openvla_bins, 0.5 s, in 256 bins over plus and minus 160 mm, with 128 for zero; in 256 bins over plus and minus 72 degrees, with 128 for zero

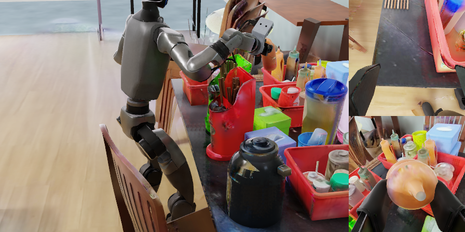R 317 -242 1505, 56 -10 82, 76 45 -46, 37. L -6 -272 1995, 79 52 32, 12 38 -92, 82. Camera 756, 0 -90 -43

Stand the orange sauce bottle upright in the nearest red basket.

100 90 205 109 98 106 0 128 128 128 128 128 128 255
